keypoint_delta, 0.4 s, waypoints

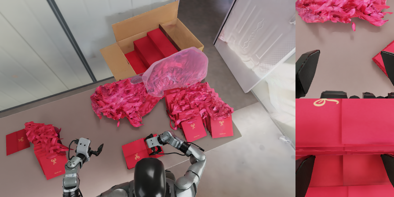R -7 1034 176, -70 67 -26, -34 1 94, 82. L -280 851 168, 26 62 74, 95 -3 -31, 82. Camera 1059, -1 90 44, 100 1 0

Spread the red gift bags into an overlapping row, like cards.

R499499500499500499499500499 L500500500
